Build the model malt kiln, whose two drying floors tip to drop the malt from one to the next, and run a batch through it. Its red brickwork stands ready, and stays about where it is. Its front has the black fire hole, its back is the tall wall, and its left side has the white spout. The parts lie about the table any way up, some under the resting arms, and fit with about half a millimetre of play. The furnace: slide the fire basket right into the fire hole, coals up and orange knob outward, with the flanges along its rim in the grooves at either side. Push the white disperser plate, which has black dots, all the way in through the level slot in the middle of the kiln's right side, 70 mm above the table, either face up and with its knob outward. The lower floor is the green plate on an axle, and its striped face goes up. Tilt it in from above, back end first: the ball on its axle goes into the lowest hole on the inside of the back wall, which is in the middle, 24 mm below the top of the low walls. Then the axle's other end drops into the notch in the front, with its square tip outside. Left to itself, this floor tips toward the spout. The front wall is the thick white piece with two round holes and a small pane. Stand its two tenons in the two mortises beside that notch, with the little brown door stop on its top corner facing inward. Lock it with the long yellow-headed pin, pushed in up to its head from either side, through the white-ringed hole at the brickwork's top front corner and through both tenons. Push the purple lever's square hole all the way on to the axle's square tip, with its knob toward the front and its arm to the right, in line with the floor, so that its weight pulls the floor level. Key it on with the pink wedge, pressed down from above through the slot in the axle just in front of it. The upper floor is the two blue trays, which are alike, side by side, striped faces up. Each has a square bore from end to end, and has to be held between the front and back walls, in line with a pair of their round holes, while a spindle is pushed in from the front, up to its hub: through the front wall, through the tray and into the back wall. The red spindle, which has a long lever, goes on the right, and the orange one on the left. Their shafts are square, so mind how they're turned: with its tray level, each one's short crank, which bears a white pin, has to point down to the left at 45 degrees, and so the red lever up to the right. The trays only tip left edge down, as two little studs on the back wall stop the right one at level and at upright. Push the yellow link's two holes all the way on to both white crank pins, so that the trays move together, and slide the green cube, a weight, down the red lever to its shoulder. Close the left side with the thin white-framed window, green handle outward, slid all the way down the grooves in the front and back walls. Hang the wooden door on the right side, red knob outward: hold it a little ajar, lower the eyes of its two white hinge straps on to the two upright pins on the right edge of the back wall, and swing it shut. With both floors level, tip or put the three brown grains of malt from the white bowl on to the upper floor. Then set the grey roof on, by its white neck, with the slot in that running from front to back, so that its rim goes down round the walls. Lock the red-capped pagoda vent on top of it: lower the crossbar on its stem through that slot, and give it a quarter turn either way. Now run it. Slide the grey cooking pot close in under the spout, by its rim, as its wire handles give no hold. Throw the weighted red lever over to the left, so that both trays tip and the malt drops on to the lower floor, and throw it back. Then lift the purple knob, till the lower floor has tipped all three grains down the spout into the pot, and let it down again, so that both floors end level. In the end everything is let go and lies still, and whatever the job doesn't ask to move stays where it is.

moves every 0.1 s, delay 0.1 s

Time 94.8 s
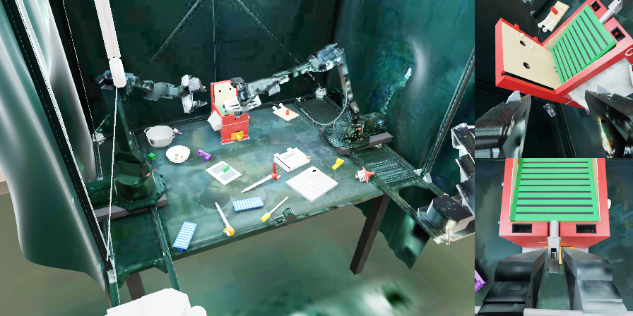C538 R501696572476580556407498463011 L467683587575544549509566426055

R500500500500500500490
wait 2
R500503501501500500490
R500506501502500501490
R500509501
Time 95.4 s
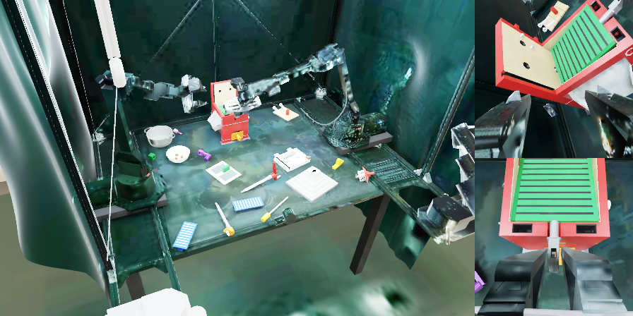C538 R501696572475579557407498463011 L467683587575544549509566426055

R500511502503501500490
R500513502503501500490
R500516502503501500490
R501518503503501500490
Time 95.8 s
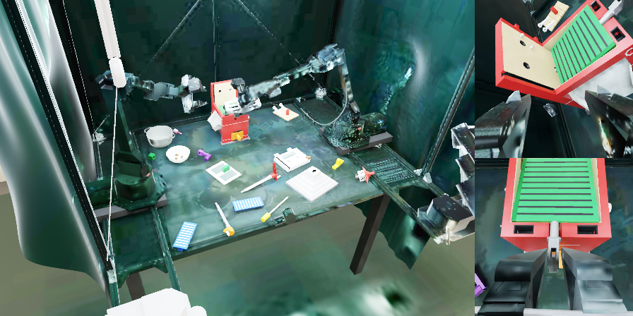C538 R500696572473576560407496463011 L467683587575544549509566426055

R501519503504500500490
R500500500500500500490
R500500500500500500490
R500503501
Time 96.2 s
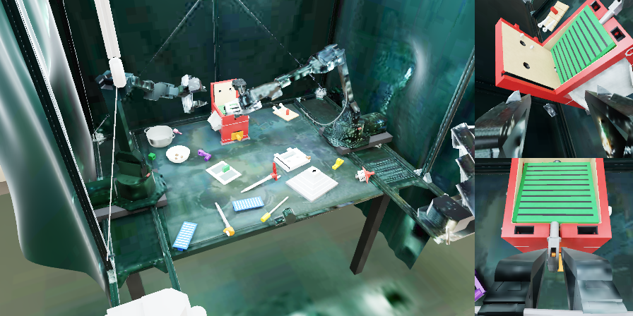C538 R500696572472573562407496463011 L467683587575544549509566426055

R501503501
R501506501
R501509502501501499490
R501512502
R501514502502501499490
R501516503
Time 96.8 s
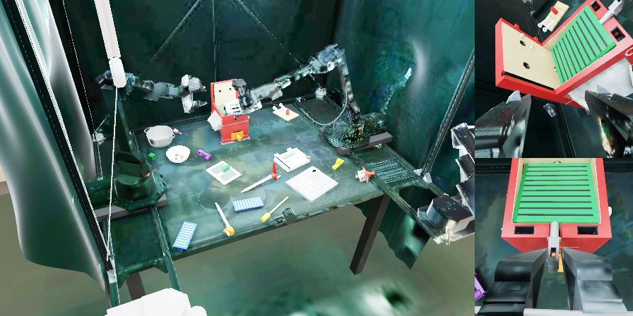C538 R500696572471572563407496463011 L467683587575544549509566426055

R500518502
R500500500500500500490
hold
R500503501
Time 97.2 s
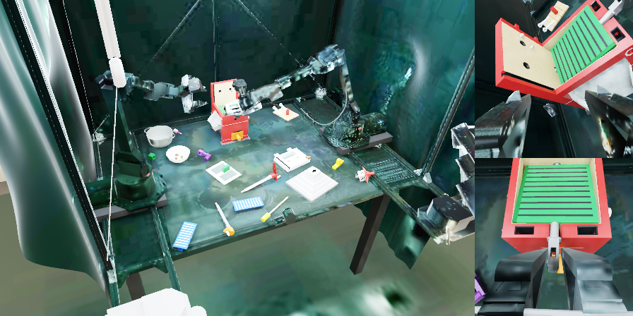C538 R500696572471571564407495463011 L467683587575544549509566426055

R500503501
R500506501
R500508501501500500490
R500511501
R500514502501501499490
R500516502
R501519503
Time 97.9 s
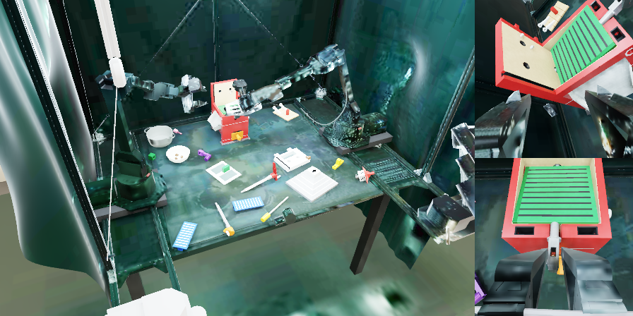C538 R500696572470570565407495463011 L467683587575544549509566426055

R500500500500500500490
R500500500
R501503501
R500503501
R501502501
R501501502498500499490
R502501502
R502500502497499498490
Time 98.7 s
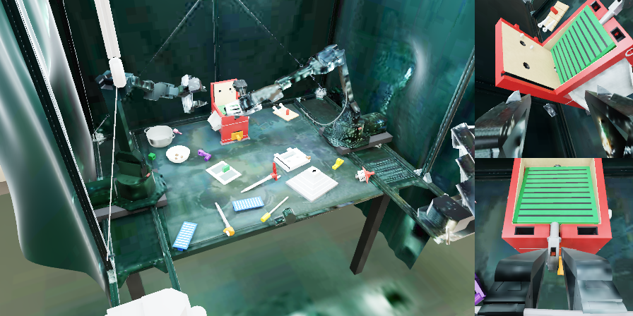C538 R500696572470570565407495462011 L467683587575544549509566426055

R502500503497499498490
R501500505497500499490
R501500504
R501500504
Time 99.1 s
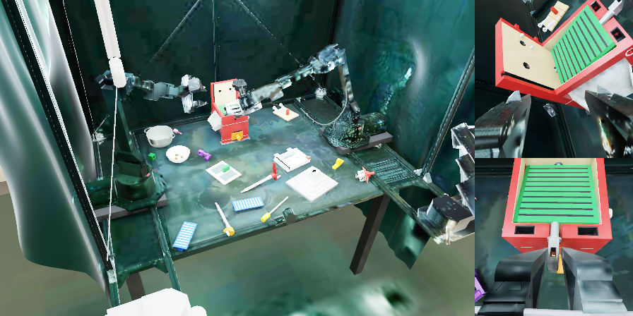C538 R500696572470571563408495461011 L467683587575544549509566426055

R501499504
R501500504
R501500505
R501500505
R501500503
R501500503
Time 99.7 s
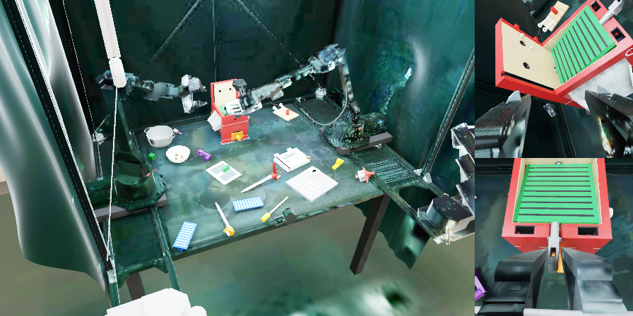C538 R500696572469572562408495461011 L467683587575544549509566426055

R501500503
R501500503
R500500503
R500500502
R501499503
R501498503
R501497503500500499490
R501497503
R500495503
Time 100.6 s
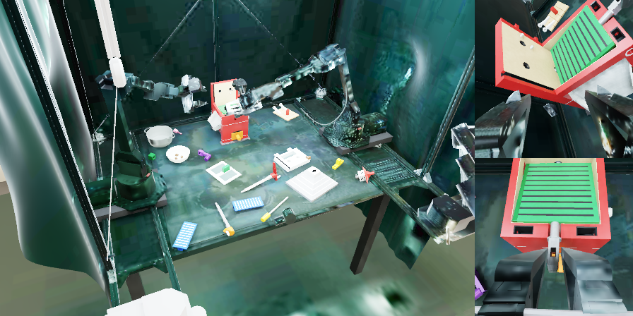C538 R501696572470573562408495461011 L467683587575544549509566426055

R499495503499500500490
R499494504
R499494504499501500490
R499494504
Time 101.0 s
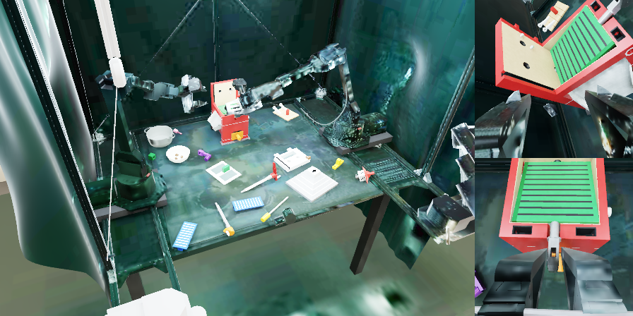C538 R501696572471574561408496460011 L467683587575544549509566426055

R498494504
R498494504
R498494504
R498494504
R498494504
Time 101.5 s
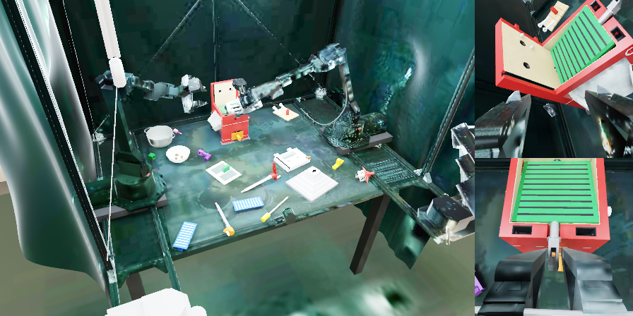C538 R501696572471574560408496461011 L467683587575544549509566426055

R498494504
R498495503
R498495503
R498496502
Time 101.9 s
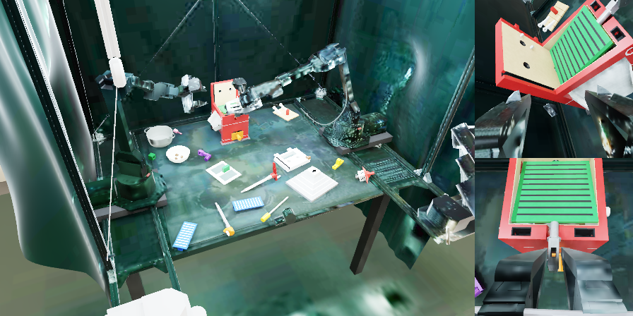C538 R501696573472575560408496462011 L467683587575544549509566426055

R498497501
R498497501
R498497500
R499497501
R498497500
R498498500
R499498500
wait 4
R500501500
R500501499501500499490
R501502499502501499490
R501503499503501498490
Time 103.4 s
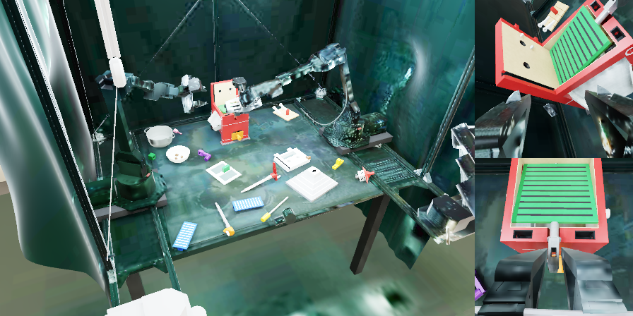C538 R501695573471574561408495462011 L467683587575544549509566426055

R501506498503500498490
R501510497503500499490
R501513496503500499490
R502515496503500498490
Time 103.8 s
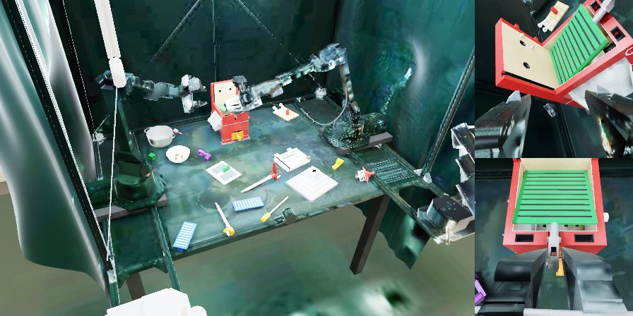C538 R500693573470572563407494463011 L467683587575544549509566426055

R503516496504499498490
R503517496504499498490
R503519497504499497490
R503519497504499497490
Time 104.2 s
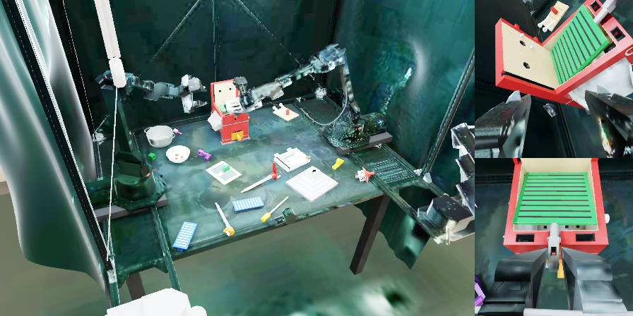C538 R500694573469569566407494463011 L467683587575544549509566426055

R503520497505499498490
R504521497505499498490
R504521497506499498490
R504521497506499498490
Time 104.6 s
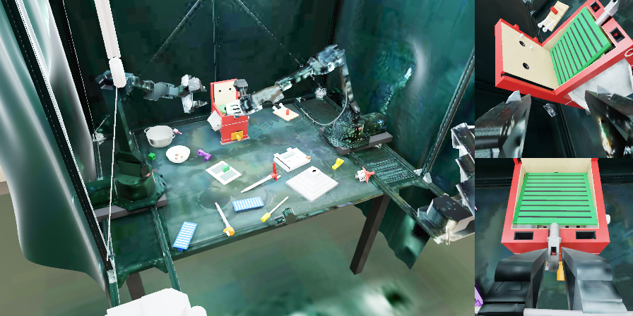C538 R500696573468565569407494463011 L467683587575544549509566426055

R504522497506499497490
R504523498506499497490
R504523499504499496490
R500500500500500500490
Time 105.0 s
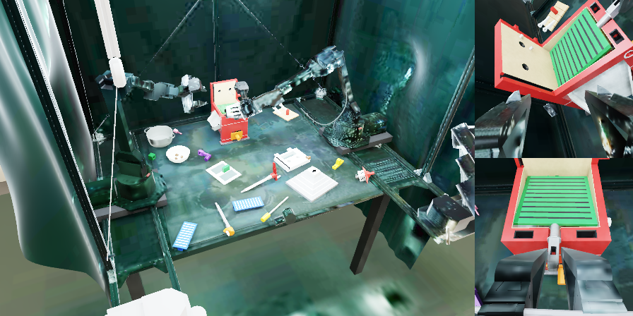C538 R499697573466560573408493462011 L467683587575544549509566426055

R500500500500500500490
R501502500
R501503500
R502503498500500500490
R502503497499500501490
R503502497499500502490
R504503496499500502490
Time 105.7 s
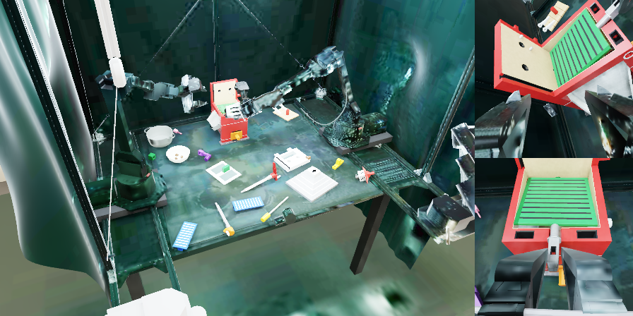C538 R499696573465559572407491463011 L467683587575544549509566426055

R504503497
R504503496
R504504496
R503504496
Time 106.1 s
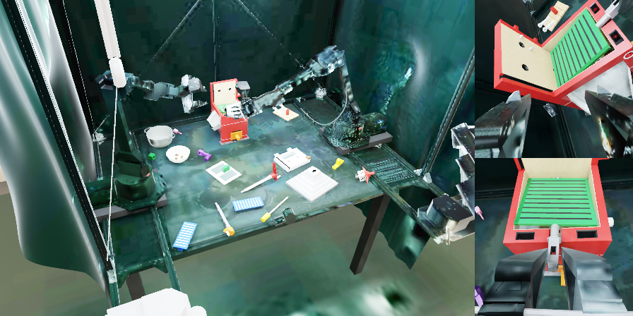C538 R499696573464559572408489463011 L467683587575544549509566426055

R503504496
R503504496
R503504496
R502503496
R502503497
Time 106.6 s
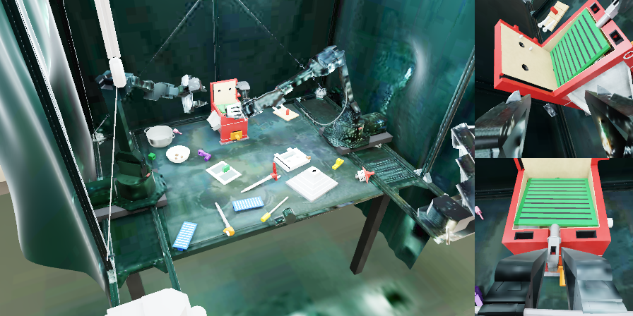C538 R500696573464559572408489463011 L467683587575544549509566426055

R502503497
R502502498
R501502498
R501503498
R501502499
hold
hold
R501502499
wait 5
R500501499
R500503499
R500503499501500500490
R500504499
R500505498502500500490
R500506499
R500507498503500499490
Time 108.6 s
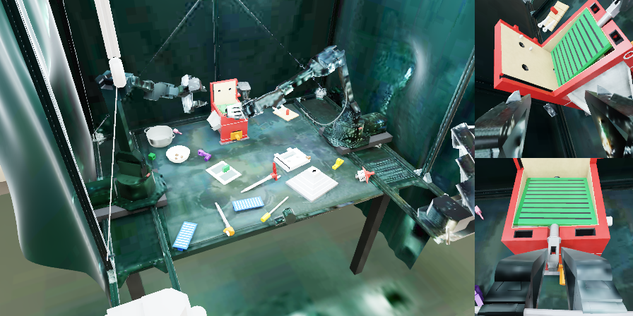C538 R500696573464559573408488464011 L467683587575544549509566426055

R500509498504500498490
R500511498505500498490
R500510498505499499490
R500511498506499499490
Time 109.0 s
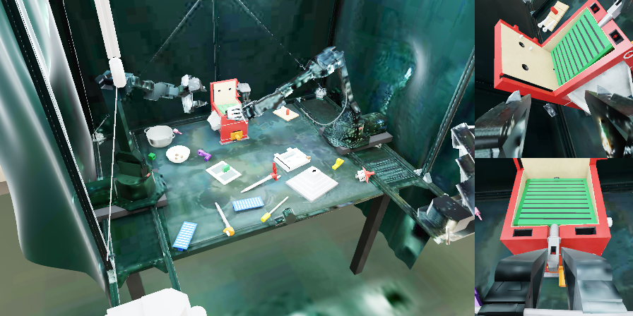C538 R500697573464556575408489463011 L467683587575544549509566426055

R500513498506499498490
R500514499507499497490
R500513499507499498490
R500513499506499499490
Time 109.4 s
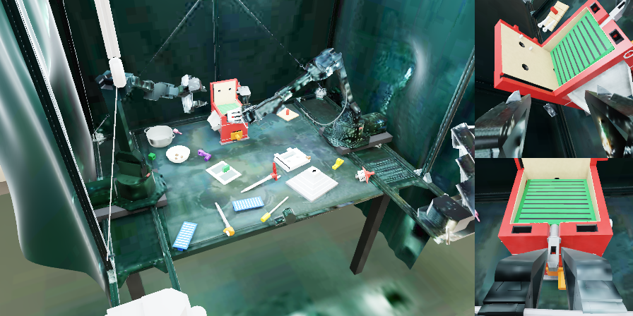C538 R500700573464551578408492462011 L467683587575544549509566426055

R500512500505500499490
R499512499505500498490
R500512500506500498490
R499512500505500499490
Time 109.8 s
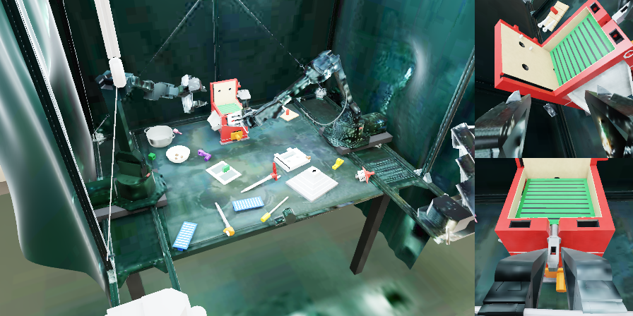C538 R500702573464546581408495462011 L467683587575544549509566426055

R499512500505500499490
R499509501504500499490
R499507500
R499505500
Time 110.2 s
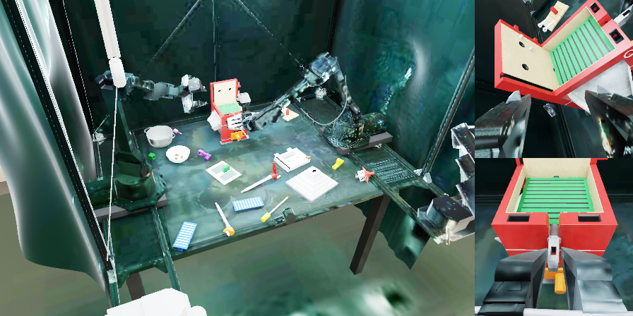C538 R500703573464543583408496462011 L467683587575544549509566426055

R499505500
R499505500
R499504500
R499503500
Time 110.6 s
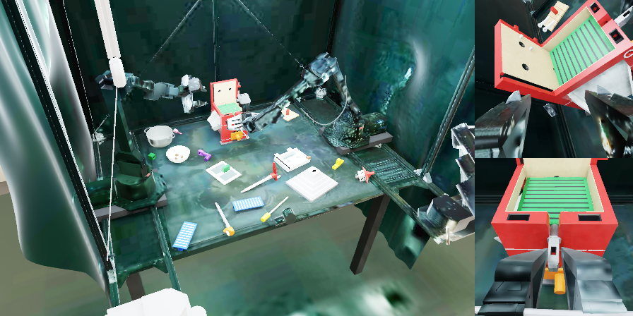C538 R500704573464542583408497462011 L467683587575544549509566426055

R499503500
R500503499500500499531
R501502498500500499531
R500501498500499500523
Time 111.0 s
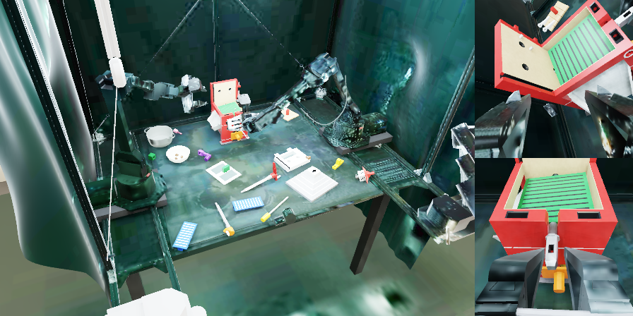C538 R501705572465544583407497462036 L467683587575544549509566426055

R499499499501499500505
R501497496
R502493491
R508489481499499500500
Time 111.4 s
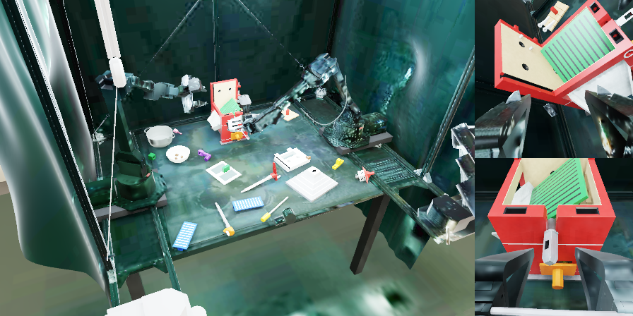C538 R502705571465543583407498463040 L467683587575544549509566426055

R514485474497498499500
R520485481491497496500
R524490490486497493500
R526493499482498491500
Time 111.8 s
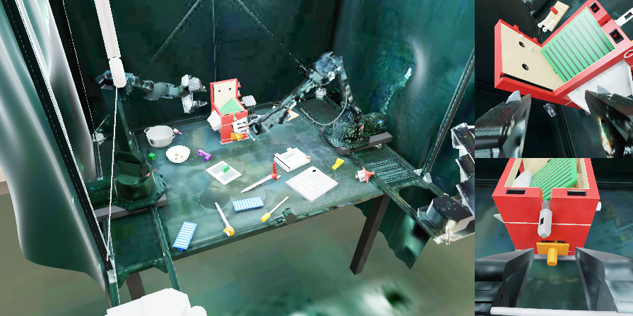C538 R509703563466553578408500460040 L467683587575544549509566426055

R527494502481498490500
R527493504481498491500
R527494504481498491500
R527496504481498491500
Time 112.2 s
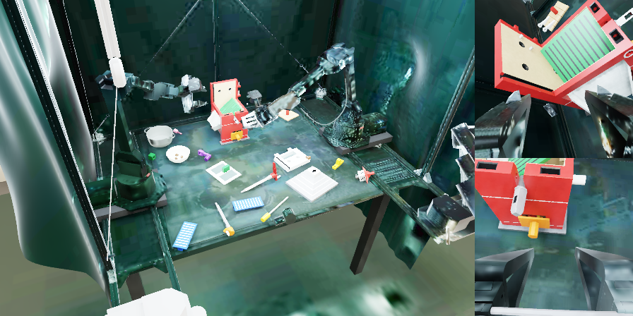C538 R519703562473574562410503457040 L467683587575544549509566426055

R527497503481498491500
R526497503481499491500
R527498503481499490500
R527498503481499490500
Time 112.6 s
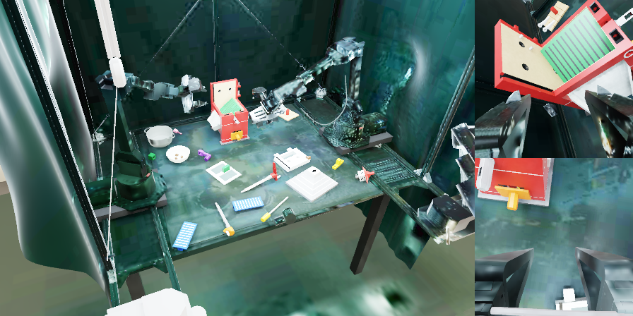C538 R530703561483589542411505454040 L467683587575544549509566426055

R527498503481499491500
R527499502481499491500
R527501502481499491500
R527506501481499491500
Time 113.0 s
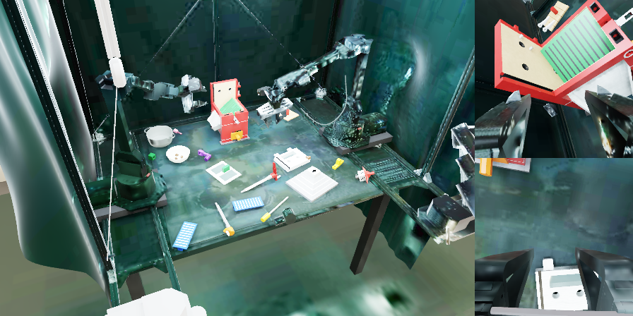C538 R540703561494598520413505450040 L467683587575544549509566426055

R526510501481499491500
R526518500480499491500
R526524501480499490500
R523526500483499492500
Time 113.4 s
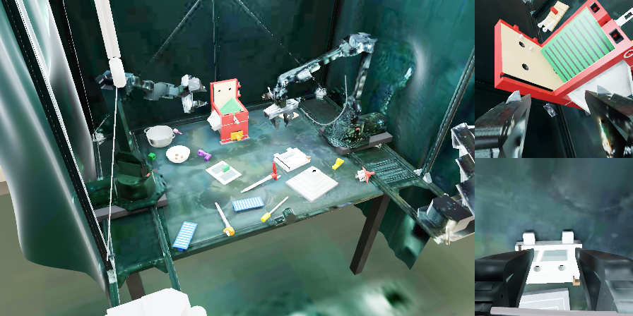C538 R551708560507600497416504446040 L467683587575544549509566426055

R519525500486500494500
R515525500489500494500
R511520501492501495500
R507518501495501497500
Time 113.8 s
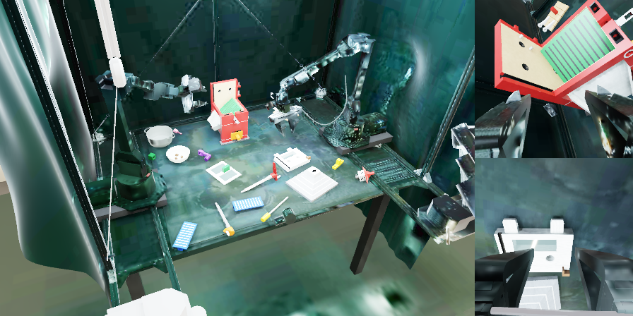C538 R557715559514597482417502445040 L467683587575544549509566426055

R503516501
R502515501
R502513502
R502512501
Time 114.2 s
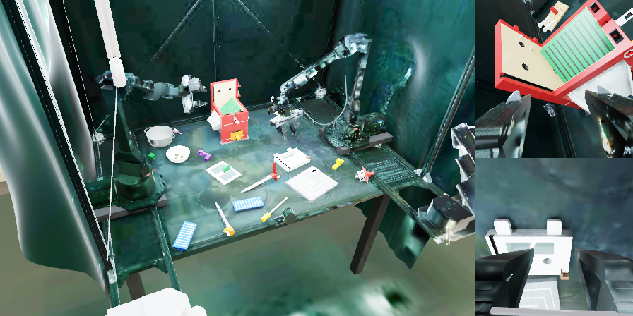C538 R558719558515597480416502445040 L467683587575544549509566426055

R501512501
R501512501
R501511501
R501507501
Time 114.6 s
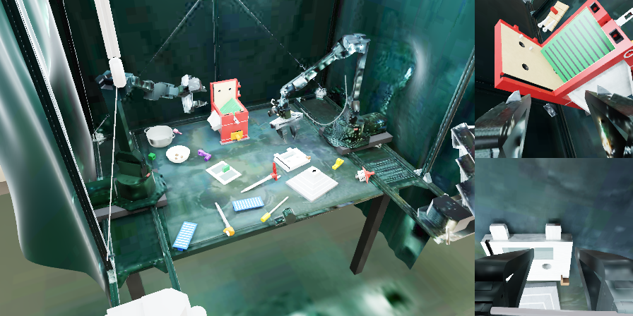C538 R558722558514597480416502446040 L467683587575544549509566426055

R501505501
R500504501
R501504501
R501504501
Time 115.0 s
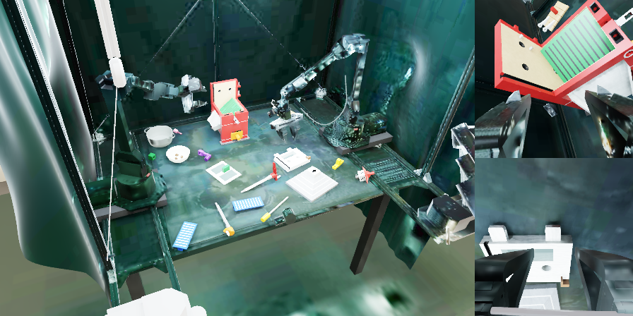C538 R559723558515597480416502446040 L467683587575544549509566426055

R500503501
hold
hold
hold
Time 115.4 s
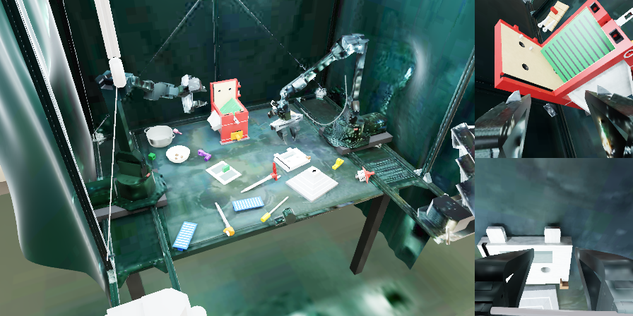C538 R559723558515597480416502445040 L467683587575544549509566426055

hold
R500503500
R501506499
R501506499
R501506499
R501507498
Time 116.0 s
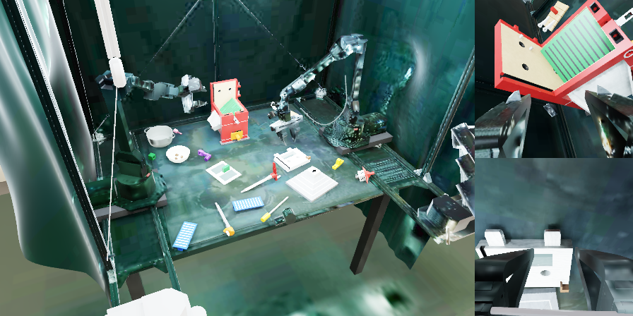C538 R559725558515597480416502446040 L467683587575544549509566426055

R501506498
R501506498
R502507497499500500500
R501506497
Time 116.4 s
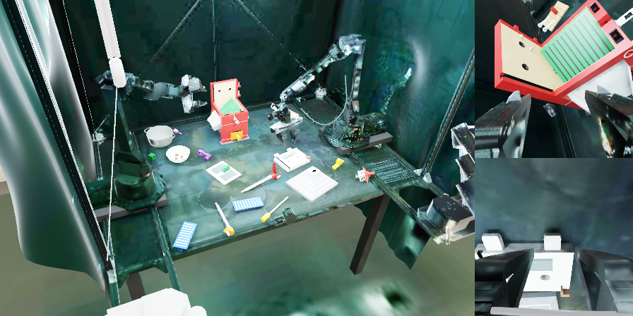C538 R559727558515597480416501446040 L467683587575544549509566426055

R501506497
R502507497
R502508497
R502509497
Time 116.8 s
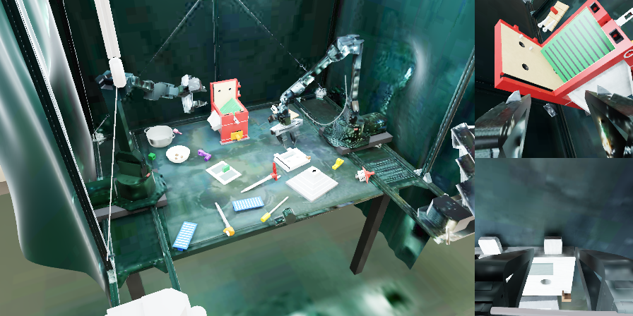C538 R559730558514597479416501446040 L467683587575544549509566426055

R502509497
R503509497
R502505497
R501502498
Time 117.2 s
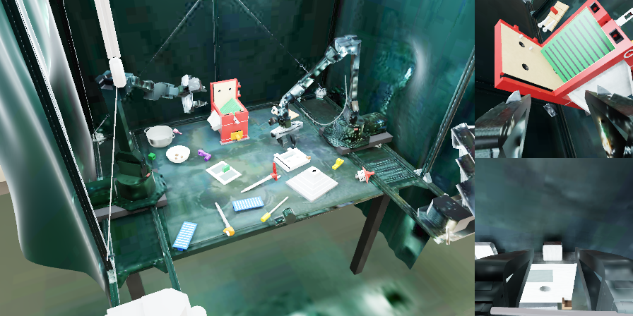C538 R560733557514597479416501446040 L467683587575544549509566426055

hold
hold
hold
hold
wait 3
